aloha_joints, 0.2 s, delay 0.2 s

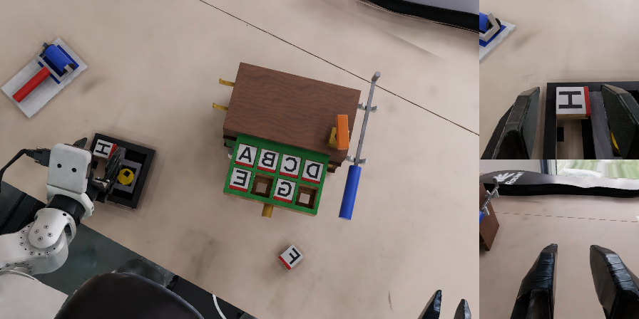R joints 47 -65 -18 -30 62 -19 1, 235 -267 140, 96 17 -20, 17 -99 0, 28. L joints 32 59 -18 -40 -49 -6 48, 192 236 36, 84 21 -50, 24 -97 -1, 48. Camera 146 -27 832, 17 10 -98, 50 -87 0
[0.550, 1.030, -0.310, -0.706, -0.854, -0.108, 0.833, 0.59, 0.821, -1.137, -0.307, -0.523, 1.088, -0.335, 0.018, 0.34]

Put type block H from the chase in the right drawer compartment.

[0.491, 0.994, -0.341, -0.628, -0.842, -0.107, 0.796, 0.59, 0.821, -1.137, -0.307, -0.523, 1.088, -0.335, 0.018, 0.34]
